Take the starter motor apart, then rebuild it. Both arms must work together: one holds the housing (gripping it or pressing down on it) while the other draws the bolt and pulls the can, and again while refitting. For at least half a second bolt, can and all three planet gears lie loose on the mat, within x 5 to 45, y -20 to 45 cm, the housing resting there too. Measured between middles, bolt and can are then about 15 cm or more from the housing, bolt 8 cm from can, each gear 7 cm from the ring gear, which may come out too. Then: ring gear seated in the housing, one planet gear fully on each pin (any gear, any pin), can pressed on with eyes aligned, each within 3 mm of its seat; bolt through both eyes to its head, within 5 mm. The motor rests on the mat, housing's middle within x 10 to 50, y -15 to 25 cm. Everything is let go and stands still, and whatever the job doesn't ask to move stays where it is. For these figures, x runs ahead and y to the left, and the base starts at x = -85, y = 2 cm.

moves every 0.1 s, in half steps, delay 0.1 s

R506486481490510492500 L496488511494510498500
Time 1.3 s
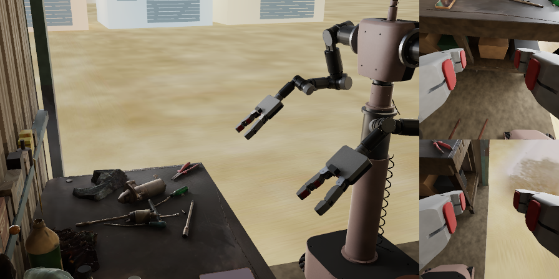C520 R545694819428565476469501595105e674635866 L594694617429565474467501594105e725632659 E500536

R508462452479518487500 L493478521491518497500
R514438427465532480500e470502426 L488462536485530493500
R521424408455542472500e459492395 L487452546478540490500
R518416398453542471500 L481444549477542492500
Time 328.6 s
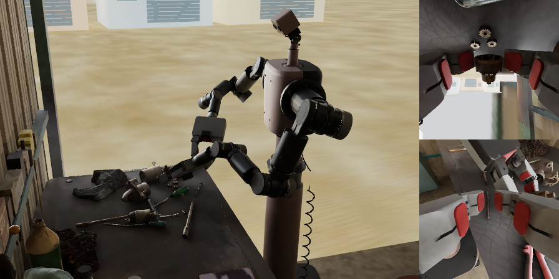C520 R491688691482556419402499522026e532629830 L456702689451559565420500440026e545655577 E500536

R500500500500500500506
R500500500500500500506
hold
hold
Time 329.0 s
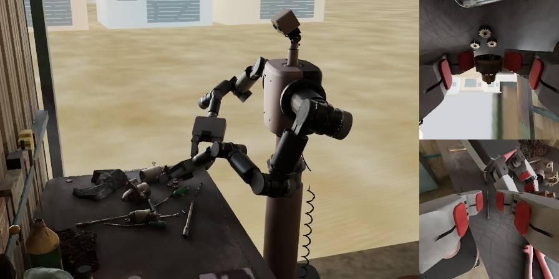C520 R491688691482556419402499522033e532629830 L456702689451559565420500440026e545655577 E500536

hold
hold
R500500500500500500505
R500500500500500500506
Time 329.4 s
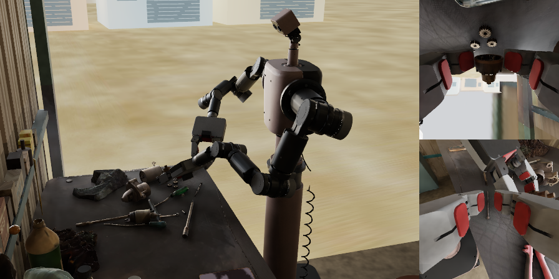C520 R491688691482556419402499522026e532629830 L456702689451559565420500440026e545655577 E500536

hold
hold
hold
hold
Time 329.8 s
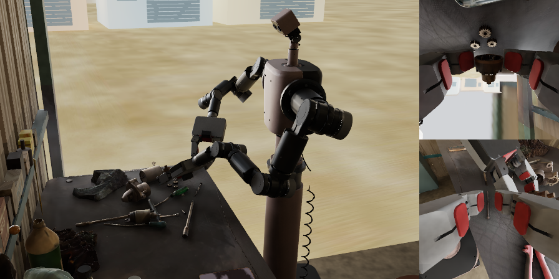C520 R491688691482556419402499522026e532629830 L456702689451559565420500440026e545655577 E500536

R500500500500500500505
R500500500500500500506
hold
hold
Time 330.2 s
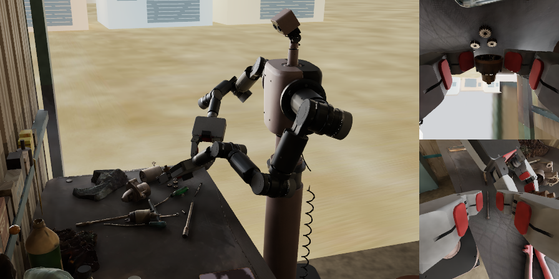C520 R491688691482556419402499522033e532629830 L456702689451559565420500440026e545655577 E500536

hold
hold
R500500500500500500505
R502500500500500500506
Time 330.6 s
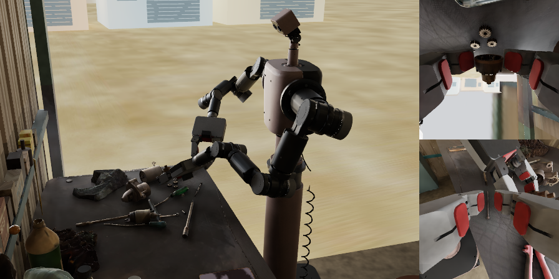C520 R491688691482556419402499522030e532629830 L456702689451559565420500440026e545655577 E500536

hold
hold
hold
hold
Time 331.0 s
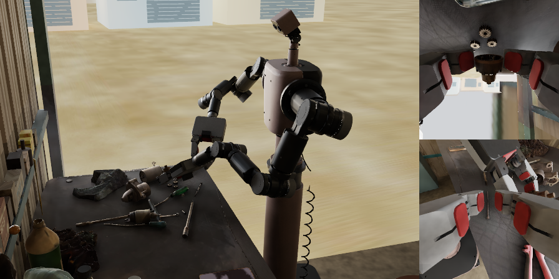C520 R491688691482556419402499522026e532629830 L456702689451559565420500440026e545655577 E500536

R500500500500500500505
R500500500500500500506
hold
hold
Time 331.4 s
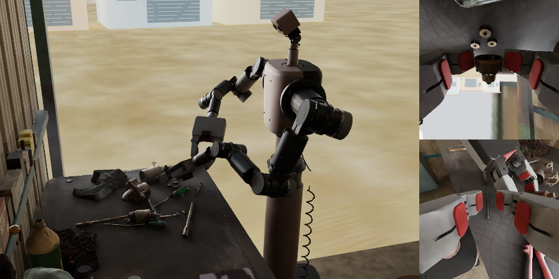C520 R491688691482556419402499522034e532629830 L456702689451559565420500440026e545655577 E500536

hold
hold
R500500500500500500505
R500500500500500500506
